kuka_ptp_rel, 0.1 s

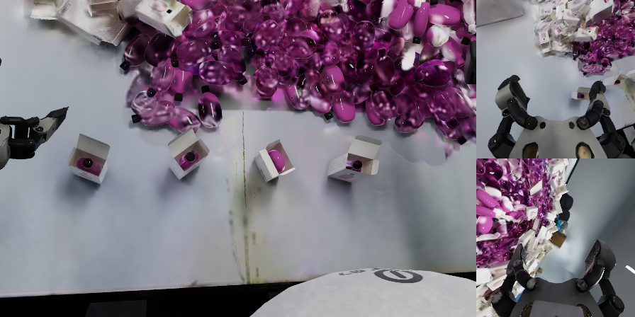R joints -125 7 120 -118 -111 -10 6, 512 -280 329, 84 40 -38, 17 47 87, 120. L joints 109 -79 -121 -132 50 -30 -61, 358 338 209, 78 -25 -58, -29 -96 2, 120. Camera 151 204 854, 19 -22 -96, -4 -98 21

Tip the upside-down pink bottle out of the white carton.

R: PTP_REL {A1 -0.65, A2 5.69, A3 0.11, A4 0.67, A5 -2.91, A6 1.45, A7 -1.49}
